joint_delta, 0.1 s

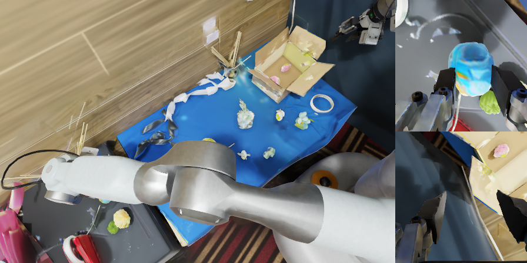R joints -111 -11 83 121 -15 8 -70, 444 -339 225, 38 -5 -92, 58 79 20, 54. L joints 135 51 -21 -35 -93 1 56, 540 670 94, 10 9 -99, -74 -66 -14, 32. Camera 192 471 897, 38 -22 -90, -61 -79 -6

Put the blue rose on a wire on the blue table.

R500500500500500500500499 L491501505496502503505468
